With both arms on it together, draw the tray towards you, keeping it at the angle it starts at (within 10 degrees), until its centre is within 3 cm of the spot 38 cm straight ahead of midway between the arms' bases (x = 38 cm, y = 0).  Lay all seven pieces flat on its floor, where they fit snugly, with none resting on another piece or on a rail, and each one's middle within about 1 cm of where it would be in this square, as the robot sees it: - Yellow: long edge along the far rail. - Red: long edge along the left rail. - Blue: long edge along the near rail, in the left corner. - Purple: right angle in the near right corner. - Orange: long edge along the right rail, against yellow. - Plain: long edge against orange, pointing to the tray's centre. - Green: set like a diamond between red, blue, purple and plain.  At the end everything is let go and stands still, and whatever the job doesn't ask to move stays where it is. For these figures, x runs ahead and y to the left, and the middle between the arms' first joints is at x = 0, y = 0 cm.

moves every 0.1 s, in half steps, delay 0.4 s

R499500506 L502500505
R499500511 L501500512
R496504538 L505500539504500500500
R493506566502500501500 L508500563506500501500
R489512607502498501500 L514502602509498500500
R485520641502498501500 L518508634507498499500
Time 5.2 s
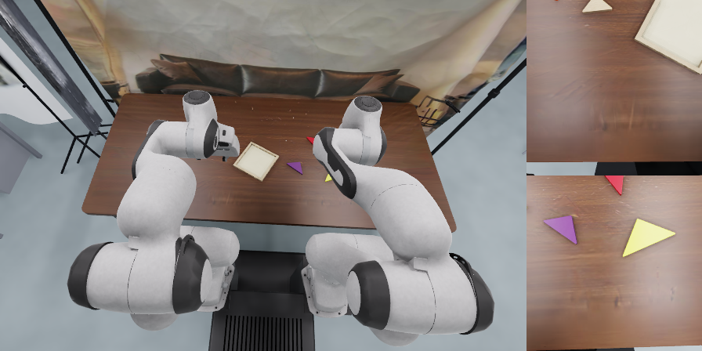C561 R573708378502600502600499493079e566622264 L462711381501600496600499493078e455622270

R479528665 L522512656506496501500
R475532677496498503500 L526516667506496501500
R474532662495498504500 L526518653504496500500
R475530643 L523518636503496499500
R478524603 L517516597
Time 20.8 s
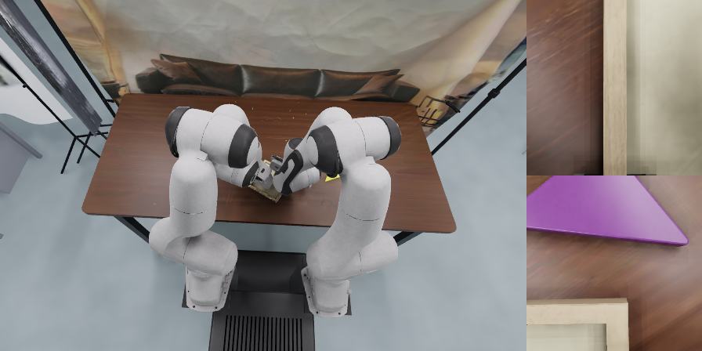C561 R539782396500600499585499447010e557634346 L495782396500600500585500447010e475633348

R498498499500500500517 L503498499500502500516
R499496497 L501496498
R499492497 L498492499
R501488498 L495488502
R503468499 L492470503500500500500
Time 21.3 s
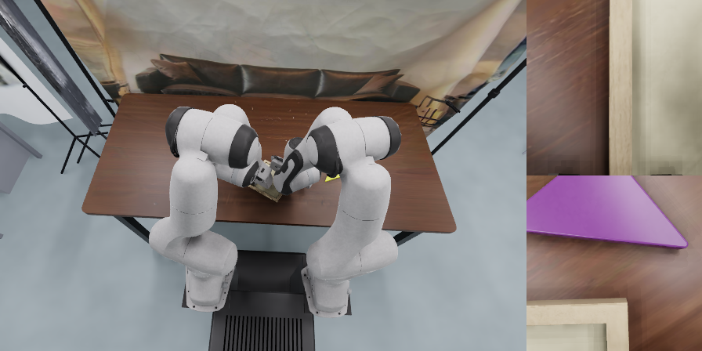C561 R538782397500600500585499447034e557634346 L496782396500600500585500447033e475633348

R504450500 L494450503500498500500
R511420508 L485422515500488500500
R521396516 L479398527500478500500
R534384529 L465386549500464500500
R547382540 L455386569501452498500
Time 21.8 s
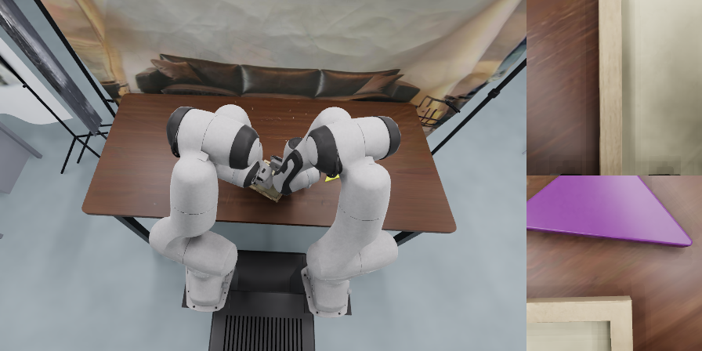C561 R538781397500600500585500447033e557633344 L496781396500600500585500447032e475632346

R558404548499494502500 L442406594501440498500
R563428553497490501500 L431430611500432500500
R556458548496466503500 L419460629500424500500
R549478544496442503500 L414482642497420501500
R536488530496410503500 L415500650497418501500
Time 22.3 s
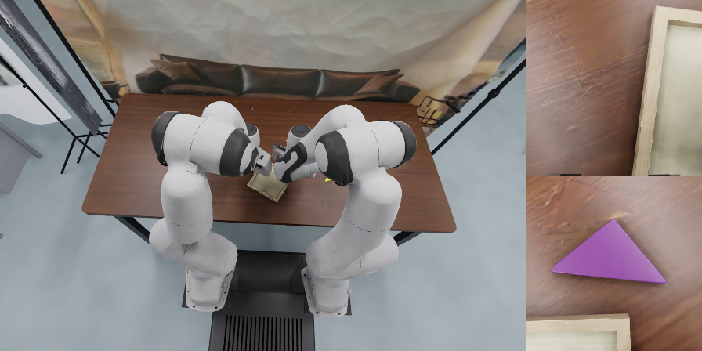C561 R544764406501600501585499447033e561627336 L490764407501600500595499469032e470626339

R525496522495386502500 L415512654497418501500
R513500509495368502500 L422518649497420501500
R507500504496358500500 L427518640496424503500
R507498499496362500500 L438516619496432503500
R508496497496368498500 L445512600497440501500
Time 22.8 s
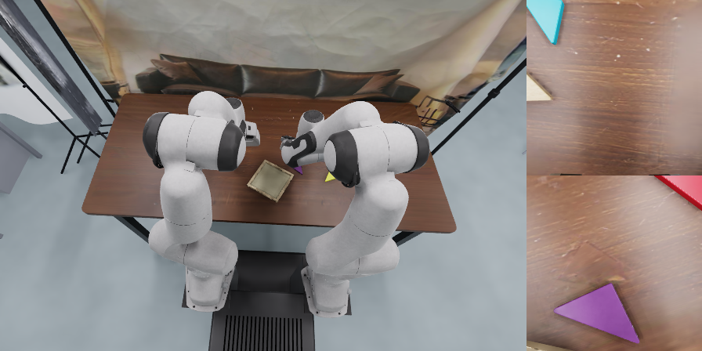C561 R551760413501600502599499483033e565626334 L477758428502600501599498512032e468628342

R508496497496396498500 L458508573497454501500
R510496498496418498500 L466504552497464501500
R510496498496450498500 L473502534497476501500
R510496498496470498500 L478500520498484499500
R510496498496484498500 L480498512498488499500
